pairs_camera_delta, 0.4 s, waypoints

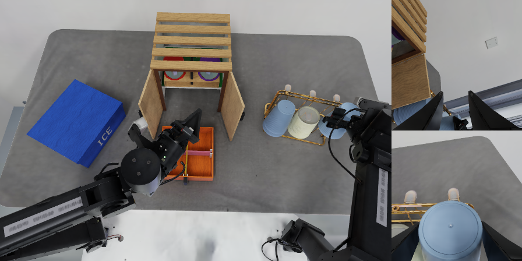R 449 -50 728, 21 -50 84, 96 25 -9, 62. L -1 -32 540, 53 -72 44, 38 -26 -89, 26. Camera 855, 1 -40 -92

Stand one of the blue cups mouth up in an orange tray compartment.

R: position x=-20 y=-7 z=-41 rotation rx=-0.1 ry=-5.3 rz=+1.8 grip=-26 | L: position x=+20 y=+19 z=-26 rotation rx=-1.5 ry=+9.9 rz=+3.0 grip=+1
